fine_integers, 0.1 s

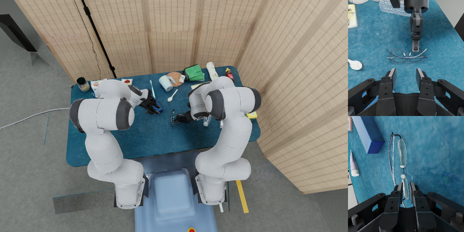R 399 -60 34, 5 74 -68, -9 -67 -74, 14. L 445 74 129, -7 -67 -74, -99 10 1, 35. Camera -193 -4 1231, 47 -3 -88, -4 -100 1
39947,-6015,3422,-23087,1264,-193,1364,44491,7393,12914,16859,-18632,6468,3546

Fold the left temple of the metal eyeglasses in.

39812,-7529,4458,-23046,1227,-190,1437,44501,9644,15419,16886,-18641,6469,6443
